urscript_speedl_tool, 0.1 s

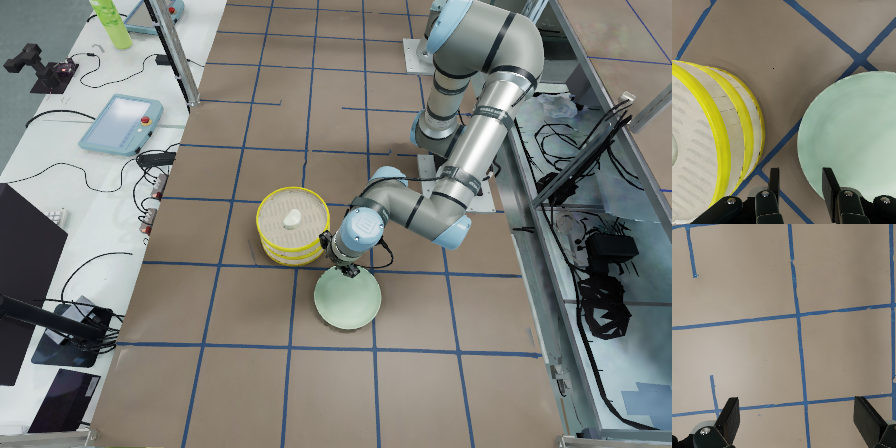R -5 673 1353, 0 100 0, 11 0 99, 89. L 33 863 375, -13 97 20, 63 24 -74, 37. Camera 1012, 4 87 49, 100 -5 0

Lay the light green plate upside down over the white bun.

speedl(in_tool([0.000, 0.000, 0.000, 0.00, 0.00, 0.00]), a=5) # right
rq_move(0) # right
speedl(in_tool([-0.020, 0.258, -0.050, 0.70, 0.07, 0.21]), a=5) # left
rq_move(151) # left
